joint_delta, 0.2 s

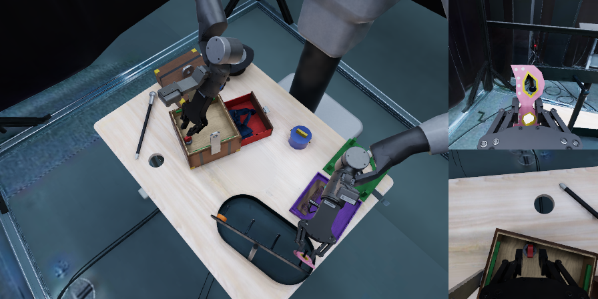R joints 80 22 -104 -91 134 2 -67, 515 -61 130, 54 -4 -84, -8 -100 0, 23. L joints -12 55 51 -91 -52 -27 46, 531 388 160, 96 27 -7, 27 -96 0, 22. Camera 731 332 879, -30 -33 -90, -74 67 0

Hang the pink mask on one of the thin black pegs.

R493497496507494497507499 L499501500497497505500527
